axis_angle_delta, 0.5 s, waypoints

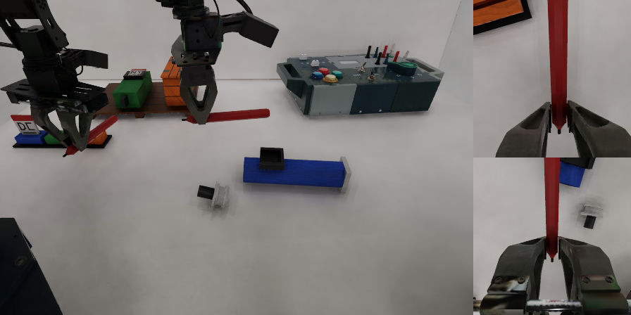R 278 86 120, -1 -1 -100, -99 -14 1, 13. L 277 301 69, -1 0 -100, -26 -97 0, 13. Camera -111 29 324, 80 1 -60, 0 -100 -1

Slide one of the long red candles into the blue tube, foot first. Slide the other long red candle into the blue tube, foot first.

right position: -0.5 4.6 -4.4; rotation: 0.04 -0.05 -1.00 8.3; gripper: 0.0
left position: 0.9 0.4 0.2; rotation: -0.03 -0.07 -1.00 10.2; gripper: 0.0
